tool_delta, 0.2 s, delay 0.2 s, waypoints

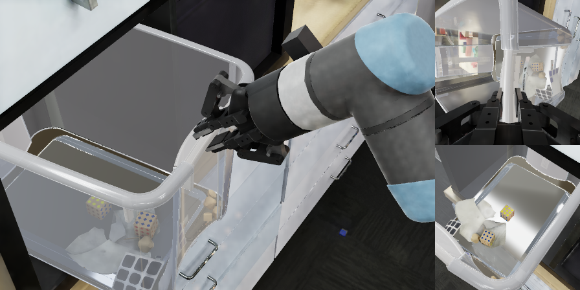R -7 573 559, -62 71 33, 63 70 -33, 15. Camera 855, 0 73 69, 100 0 0

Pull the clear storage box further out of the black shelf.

R499505495499500500485
